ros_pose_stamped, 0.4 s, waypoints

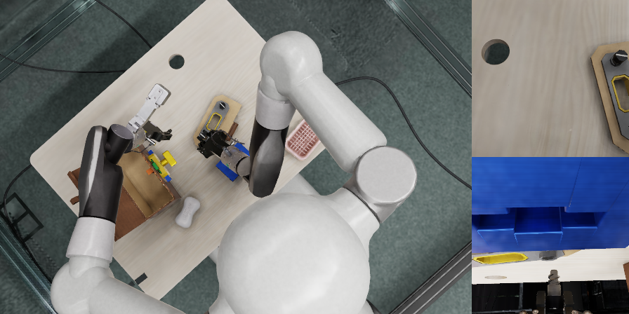R 350 -49 74, 70 11 -71, -11 99 5, 17. L 463 28 104, 6 -40 -92, -98 -19 1, 69. Camera 182 -22 1421, 5 -4 -100, -67 -74 0
right_pose: {position: {x: 0.3500, y: -0.0488, z: 0.0741}, orientation: {x: -0.040, y: 0.923, z: 0.045, w: 0.380}}
right_gripper: {position: 0.0175}
left_pose: {position: {x: 0.4630, y: 0.0277, z: 0.1044}, orientation: {x: 0.755, y: -0.623, z: 0.153, w: 0.136}}
left_gripper: {position: 0.0689}

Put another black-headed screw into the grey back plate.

right_pose: {position: {x: 0.3475, y: -0.0527, z: 0.0692}, orientation: {x: -0.074, y: 0.910, z: 0.032, w: 0.407}}
right_gripper: {position: 0.0000}
left_pose: {position: {x: 0.4630, y: 0.0277, z: 0.1043}, orientation: {x: 0.754, y: -0.624, z: 0.154, w: 0.136}}
left_gripper: {position: 0.0692}
